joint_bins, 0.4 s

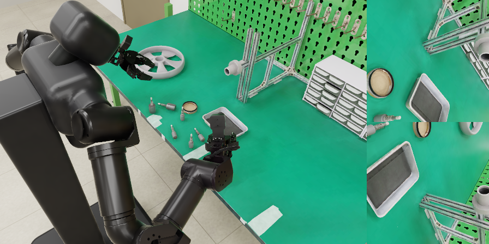R joints 24 -48 -8 -127 -24 25 29, 431 -241 191, 66 60 -44, 73 -66 19, 62. L joints 29 50 13 -133 26 30 -24, 426 259 197, 70 -53 -48, -68 -70 -22, 61. Camera -158 -785 1059, 42 57 -71, 81 -59 0

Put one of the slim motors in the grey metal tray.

118 99 129 129 121 140 159 142 112 162 123 133 138 140 93 142
